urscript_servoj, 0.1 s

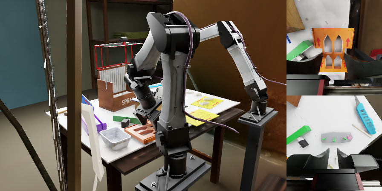R joints -4 124 106 -47 -22 -38, 494 -297 87, 40 35 -84, 64 -77 -2, 28. L joints -22 89 48 -40 28 72, 229 162 30, -5 -49 -87, -99 10 0, 76. Camera -345 777 427, 68 -67 -31, -71 -71 -1
servoj([-0.0657, 2.1715, 1.8491, -0.8271, -0.3883, -0.6641]) # right
rq_move(174) # right
servoj([-0.3811, 1.5562, 0.8413, -0.6992, 0.4971, 1.2522]) # left
rq_move(33) # left

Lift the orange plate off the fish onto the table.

servoj([-0.0730, 2.1406, 1.8712, -0.8383, -0.4066, -0.6763]) # right
rq_move(173) # right
servoj([-0.3672, 1.5650, 0.8267, -0.6907, 0.5030, 1.2666]) # left
rq_move(79) # left
